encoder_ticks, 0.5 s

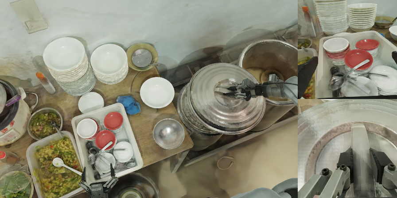R joints -103 4 65 97 60 -20 -47, 494 -344 126, 52 59 -61, 75 -67 0, 24. L joints 98 -63 -70 -135 -40 32 26, 421 318 175, 93 -28 -25, -29 -96 2, 100. Camera 162 212 1280, 36 -17 -92, -42 -91 0
876,2098,2784,3152,2733,1825,1510,24,3159,1326,1247,517,1594,2412,2348,100

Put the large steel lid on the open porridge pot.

886,2176,2847,3060,2676,1768,1489,0,3159,1326,1247,517,1594,2412,2348,100
